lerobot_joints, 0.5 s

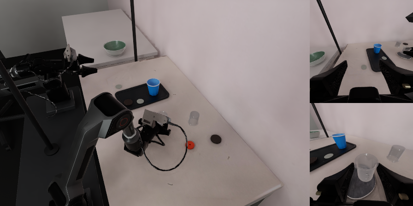R joints 21 123 -40 -18 -63 0, 402 -65 41, 75 60 -26, 63 -78 2, 62. L joints -2 -1 1 5 17 -7, 184 294 165, 97 0 -26, 0 -100 0, 94. Camera 142 -600 702, 29 67 -69, 92 -39 0
{"right_j1.pos": 21.1, "right_j2.pos": 123.4, "right_j3.pos": -39.7, "right_j4.pos": -18.2, "right_j5.pos": -62.9, "right_j6.pos": 0.2, "right_grip.pos": 66, "left_j1.pos": -1.9, "left_j2.pos": -0.5, "left_j3.pos": 1.3, "left_j4.pos": 4.5, "left_j5.pos": 17.3, "left_j6.pos": -6.6, "left_grip.pos": 100}

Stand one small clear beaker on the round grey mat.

{"right_j1.pos": 20.8, "right_j2.pos": 122.1, "right_j3.pos": -40.5, "right_j4.pos": -19.2, "right_j5.pos": -67.9, "right_j6.pos": 0.5, "right_grip.pos": 66, "left_j1.pos": -1.9, "left_j2.pos": -0.5, "left_j3.pos": 1.3, "left_j4.pos": 4.5, "left_j5.pos": 17.3, "left_j6.pos": -6.6, "left_grip.pos": 100}
